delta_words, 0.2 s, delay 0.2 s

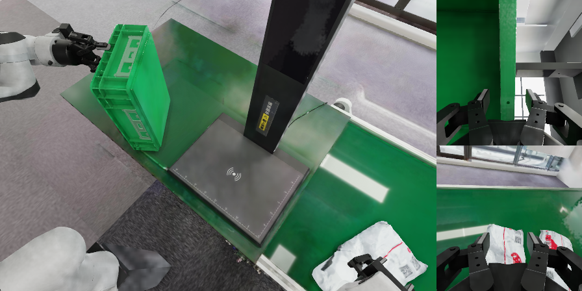R 393 579 -26, 81 50 31, 48 -26 -84, 52. L -340 487 573, 100 0 -8, 0 -100 0, 50. Camera 878, 0 89 46, 100 0 0

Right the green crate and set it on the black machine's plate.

R right 0 close 1 L right 0 tipaway 0 close 50
